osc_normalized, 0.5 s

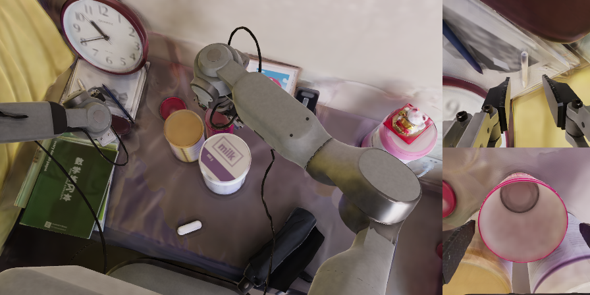R 498 27 151, 1 -1 -100, -26 -97 1, 97. L 472 428 76, 42 49 -77, -76 65 0, 31. Camera 159 -82 1090, 27 9 -96, 30 -95 0

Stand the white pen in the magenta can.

[0.023, -0.317, 0.247, -0.085, -0.221, -0.034, -0.93, 0.002, -0.003, 0.002, -0.001, -0.001, 0.001, 0.39]
